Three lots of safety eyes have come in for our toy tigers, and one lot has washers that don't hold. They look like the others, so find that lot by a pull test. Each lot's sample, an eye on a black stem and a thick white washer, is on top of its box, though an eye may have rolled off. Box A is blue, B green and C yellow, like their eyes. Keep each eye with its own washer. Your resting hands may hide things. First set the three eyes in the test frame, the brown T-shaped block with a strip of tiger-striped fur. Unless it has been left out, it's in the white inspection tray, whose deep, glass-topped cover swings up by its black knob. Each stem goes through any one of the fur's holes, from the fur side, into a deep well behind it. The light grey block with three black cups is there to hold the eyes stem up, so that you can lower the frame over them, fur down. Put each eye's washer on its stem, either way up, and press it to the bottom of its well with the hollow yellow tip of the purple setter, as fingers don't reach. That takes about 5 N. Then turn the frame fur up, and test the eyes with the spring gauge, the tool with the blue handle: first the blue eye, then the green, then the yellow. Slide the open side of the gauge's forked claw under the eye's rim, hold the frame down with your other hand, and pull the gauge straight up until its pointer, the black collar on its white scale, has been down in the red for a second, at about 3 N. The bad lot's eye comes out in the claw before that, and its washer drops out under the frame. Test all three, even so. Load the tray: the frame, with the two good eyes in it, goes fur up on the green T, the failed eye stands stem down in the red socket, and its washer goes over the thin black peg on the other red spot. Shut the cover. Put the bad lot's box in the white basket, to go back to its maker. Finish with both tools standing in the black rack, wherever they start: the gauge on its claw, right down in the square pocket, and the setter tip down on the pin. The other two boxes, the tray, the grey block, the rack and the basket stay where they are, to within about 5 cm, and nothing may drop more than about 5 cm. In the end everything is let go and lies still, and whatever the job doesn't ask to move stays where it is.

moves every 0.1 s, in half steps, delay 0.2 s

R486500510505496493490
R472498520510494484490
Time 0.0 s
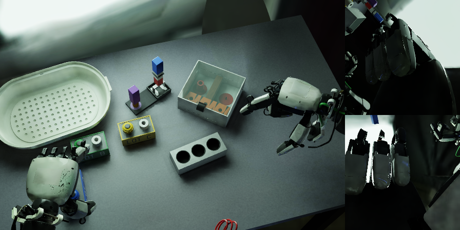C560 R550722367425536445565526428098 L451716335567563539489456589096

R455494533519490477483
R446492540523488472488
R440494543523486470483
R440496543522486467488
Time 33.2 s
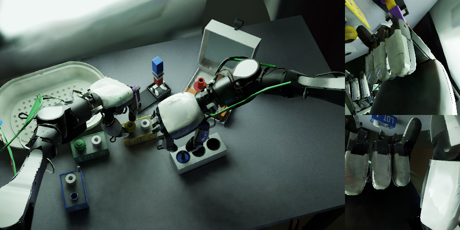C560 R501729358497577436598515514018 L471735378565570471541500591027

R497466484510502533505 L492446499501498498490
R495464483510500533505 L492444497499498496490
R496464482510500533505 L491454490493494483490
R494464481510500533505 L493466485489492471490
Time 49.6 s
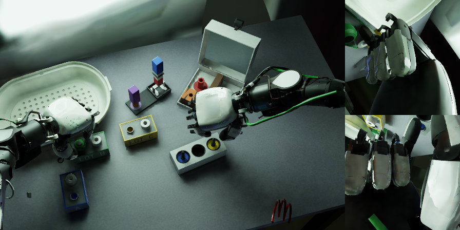C560 R523733369492587451599501485018 L440740366542587475552499585031

L500500500501500498486
L500500500500500500486
L500500500500500500486
R496490492506496508500 L500488500
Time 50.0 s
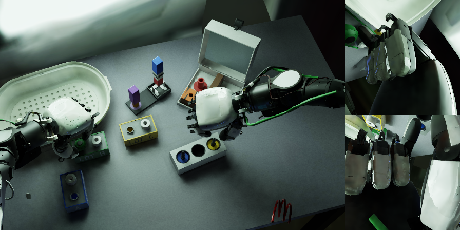C560 R523733369492587451599501485018 L441740366543587475552499585028

R493480489510490514500 L498478499
R492468476509488522500 L499464502
R491464471513484528500 L496454501
R490460467510484531505 L493450502
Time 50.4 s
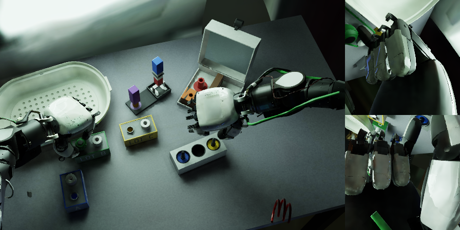C560 R521729368487590458599511493018 L442737366543586474553499585028

R490458467510484531505 L492450499
R489458471512484532505 L496444501500500500490
R489460471512482532505 L498440499497498497490
R489460471512482532505 L511450498490496486490
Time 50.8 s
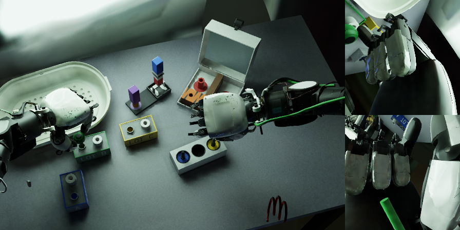C560 R518721363473590466595532508019 L442728366544586473552499585028

R488460473515480531505 L524462492483496475490
R487460470515480531505 L533476490480496472490
R487460472517480531505 L537480496479496469490
R487460472516480533505 L542484496479496469490
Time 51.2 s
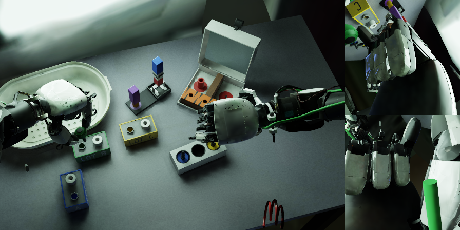C560 R515713358458586472584549524020 L446720364558575467549501587028

R487460472516480533505 L542484496480496467490
R485462471515480531505 L542484496478496467490
R485462471515480531505 L540484495478496467490
R485462471517480531506 L540484495479496469490
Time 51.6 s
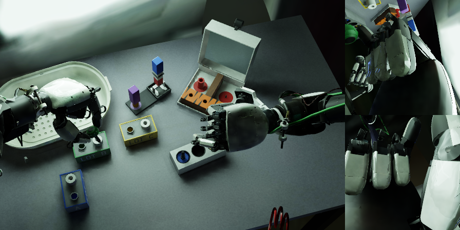C560 R513704353443578476567562541021 L454716363574554459546504589028

R485464471517480531505 L541484493478496467490
R472478484511484523505 L541486493478494467490
R459494496507488515505 L541486493478494467490
R468500501504494508500 L543484492478496467490
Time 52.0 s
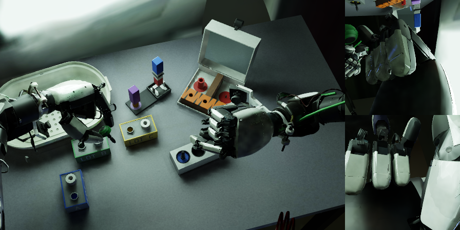C560 R510697349431569477549568555022 L462713362585529456544508589028

R484502497 L543484492478496467490
R496502494 L542486494478494467490
L541486493478494467490
L541484491478494467490
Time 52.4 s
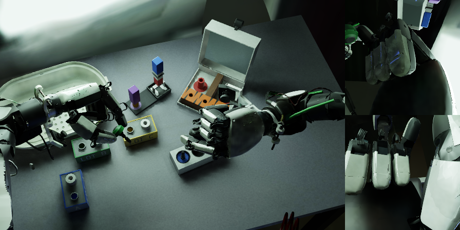C560 R506698350429567476546568557023 L470710360590502457543512590028

L543482492478496467490
L544484490478496467490
L544484490478496467490
L544484490476494466490
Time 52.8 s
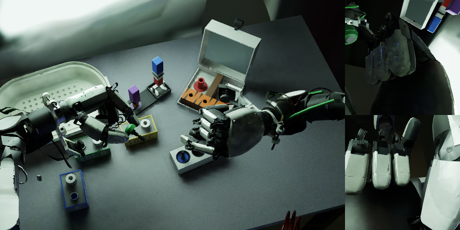C560 R506698350429567477546568557023 L477706359589476462542516589028

L543484492476494466490
L541486493479494469490
L534488493482496473490
L528488493485496478490
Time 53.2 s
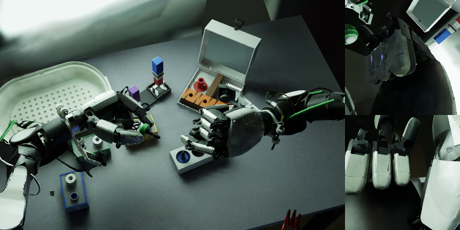C560 R506698350429567477546568557023 L485703357582452471543520588028

L516494497489498488490
L513494498493498491490
L511494498493498489490
L514494496492498487490
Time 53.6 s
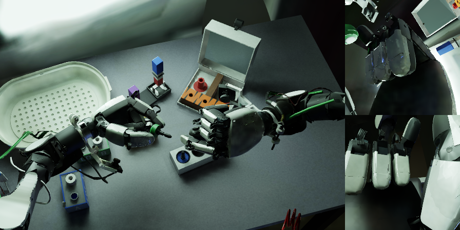C560 R506697350429567477545568557023 L489702356577441476544522587028

L514494496491498488490
L516492497491498488490
L514494496491498488490
L507496498494498492490
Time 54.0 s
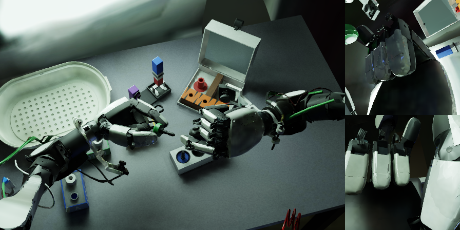C560 R506697350429567477545568557023 L492700356573434480545523586028

hold
hold
hold
hold
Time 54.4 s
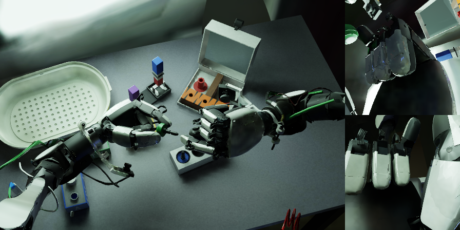C560 R506697350429567477545568557023 L493700355570431482545524586028

R495498502
R489496502501502498500
R480500508
R476504508
R476506508
R485506505
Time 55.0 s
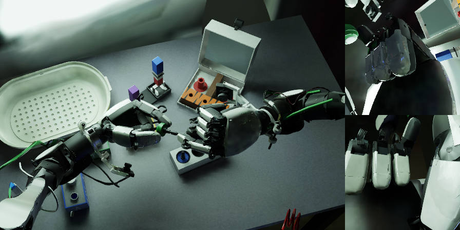C560 R503697350429567477546568558023 L493700355570431482545524586028

R488504504
R485504505
R485504507
R485506507
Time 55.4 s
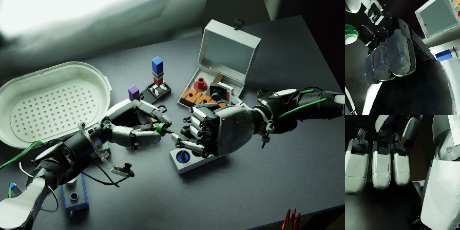C560 R500698351429567477546568557023 L493700355570431482545524586028

R485506505
R488504504
R493500502
hold
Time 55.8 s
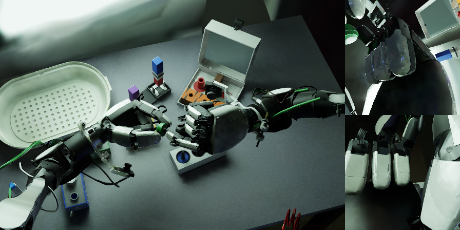C560 R498699352429567477546568557023 L493700355570431482545524586028

hold
hold
hold
R500500500500502500475
R500500500500502500475
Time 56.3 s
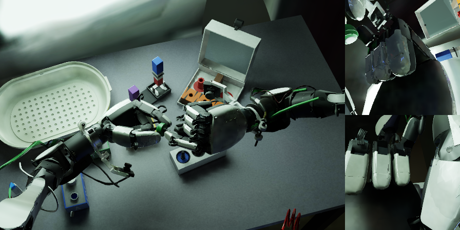C560 R498699352429567477546568557023 L493700355570431482545524586028

R500502500500500500485
hold
hold
hold
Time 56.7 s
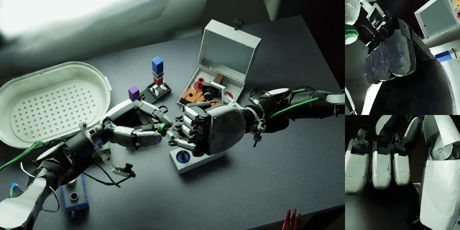C560 R497698352429567477545568557006 L493700356570431483545524586028

hold
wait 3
L498500499502500501520
L498500499500500500520
L500500500500500500516
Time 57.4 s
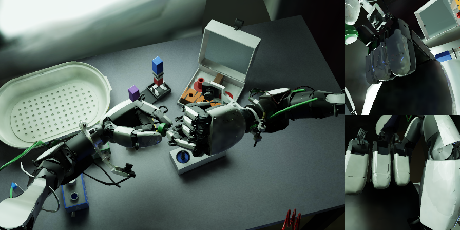C560 R497698352429567476545568557006 L493700355570431483545524586028

L499502502499500502510
L499502502499500502507
L499502502500500500506
L502500501500500500505
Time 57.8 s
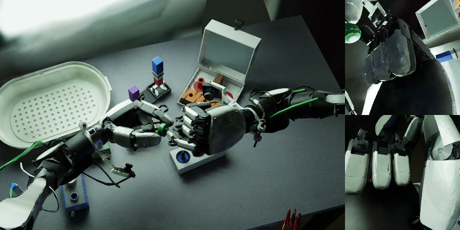C560 R497699352429567477546568557006 L493700355570431482546524586036

L502502501500500500505
R504506501494502492498 L485506507500500500505
R509514505490504486498 L469510515500500500505
R514522514485508478498 L460512518
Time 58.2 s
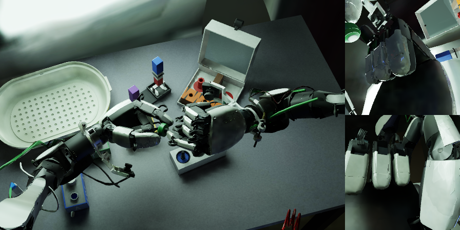C560 R497699352430568476547568556006 L492700355570431482546524586037

R516526514480510472498 L461514516
R516526514481512470498 L478512509
R516526514481512470498 L497508503
R516526516481512470498 L504504499
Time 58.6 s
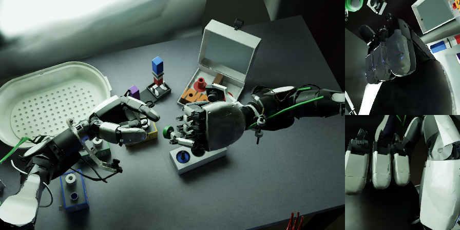C560 R500705354443576470562564545006 L484702359571431483544524587038

R517528517481512470498 L505502498
R516528516481510470498
R516528516481510470498
R516528516483510471498
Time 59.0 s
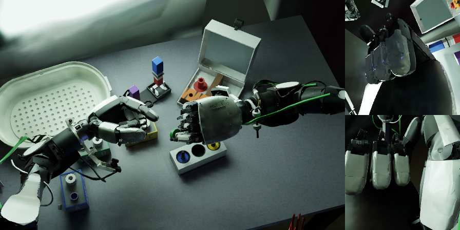C560 R504711356457581461578555530006 L485702359570431483545524586038

R516528516483510469498
R514528520483510469498
R514528520483510471498
R512530519483510471498
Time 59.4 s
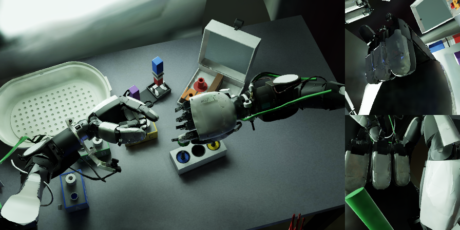C560 R507716358473582450590540517006 L485702359570431483545524586038

R512532515483508471498
R509530516485508471498
R511532517483508469498
R509530516485508469498
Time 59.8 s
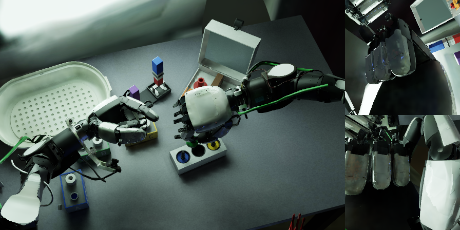C560 R511722360486578439597522506006 L485702359570431483545524586038

R507528515486506474498
R503520510491504482498
R500518506497500490498
R499516504
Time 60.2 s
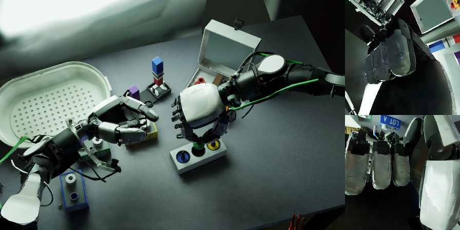C560 R513728363496573431600504498006 L485702359570431483545524586038

R498516499497500497498
R501518498495502496498
R500518500
R501518498497500497498
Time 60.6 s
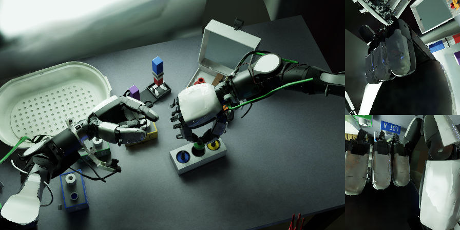C560 R513730364498572431600502498006 L485702359570431483545524586038

R499512497
R499506497
hold
hold
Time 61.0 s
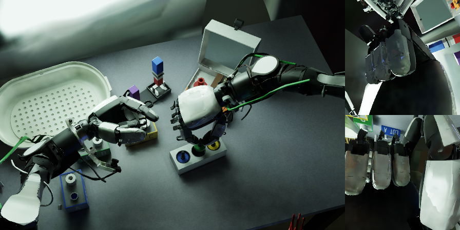C560 R513732364498571430600500498006 L485702359570431483545524586038

hold
R497506497498500499498
R494510494496500499498
R496508494
R497508497
R498512499
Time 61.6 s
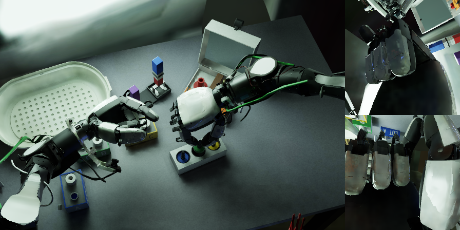C560 R513734363499570429600500498006 L485702359570431483545524586038

R498514499
R499516497
R499514497
R500514500
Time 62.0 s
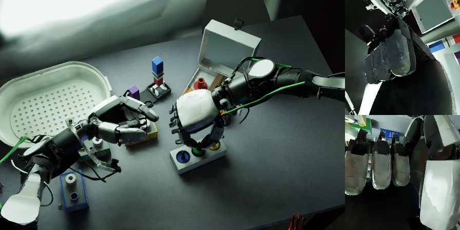C560 R513736363499570428600500498006 L485702359570431483545524586038

R500514500
R498514499
R498510499
R498504499
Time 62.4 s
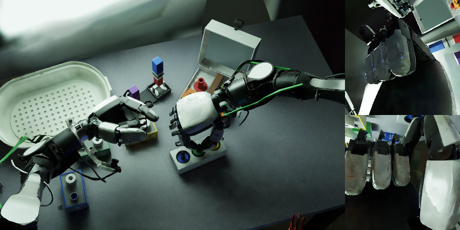C560 R513739363499570428600499498006 L485702359570431483545524586038

hold
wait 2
R500500500500500500522
R500500500500500500522
R500500500500500500515
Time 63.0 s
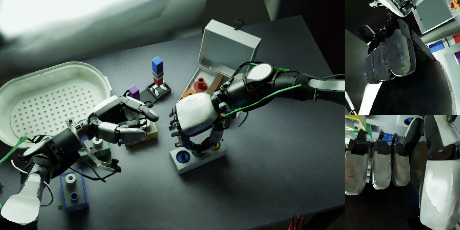C560 R513739363499570428600500498006 L485702359570431483545524586038

R500500500500500500510
R500500500500500500507
R500500500500500500506
R500500500500500500505
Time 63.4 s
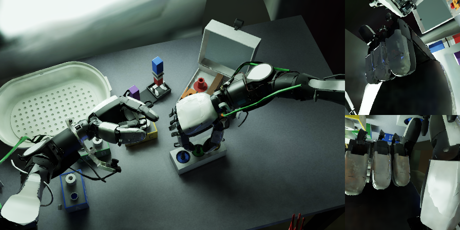C560 R513739363499570428600500498017 L485702359570431483545524586038

hold
R500484500 L504504508506502508500
R500468500 L509506516511502517500
R519450500 L515506529517502525505
R539440499 L518506534519504530505
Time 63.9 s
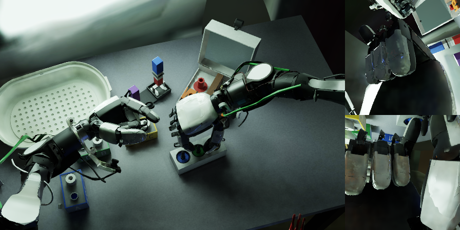C560 R513738362499569428600499498018 L486703359573435479545524586038

R538456501 L514506526514502522505
R552470503 L513506524512502519506
R567476496 L514510522514502522506
R574474490 L514508526515502522505
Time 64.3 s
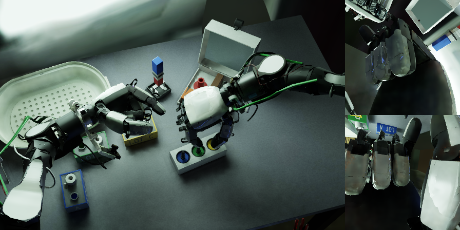C560 R519729362499570428600500498018 L489705364582450472543522587038

R579476494 L514506526515502522506
R579476494 L516510527515504524506
R577476491 L516508527515504522505
R579474492 L516508527515504522506
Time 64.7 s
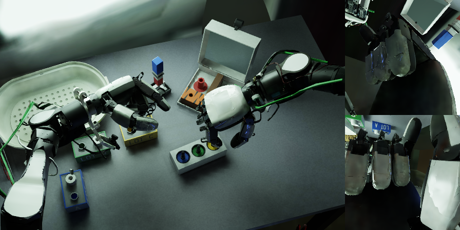C560 R532725359499570428600500499018 L492706369588467466542520589040

R579474492 L517510525515502522505
R577474491 L517510525515502522505
R550484496 L517512531518504527506
R521492501 L522516533520506533506
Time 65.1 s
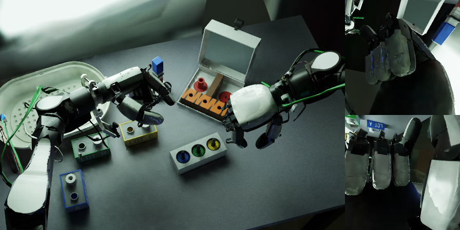C560 R545721357499570428600500499018 L494709374591485462540516590041

R504498501 L527518537522506533506
L525520536522504533505
L527522537522504533506
L528522535524506534506
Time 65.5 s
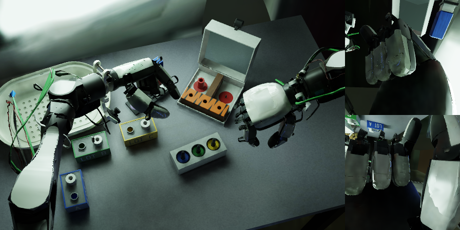C560 R548720357499570428600499498018 L497713380590511458540513591042

L528524535524506534506
L530524536522506533506
L530528536522504535506
L530528536522506535506
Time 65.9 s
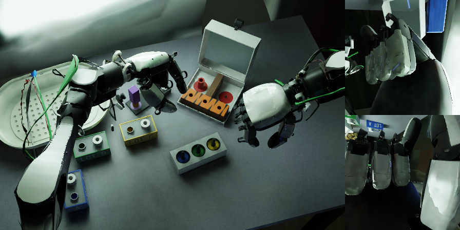C560 R548720357499570428600499498018 L502718387583538459541508591044

L530530536524506534506
L529530538524506534506
L530530536522506533506
L532532535522506533506
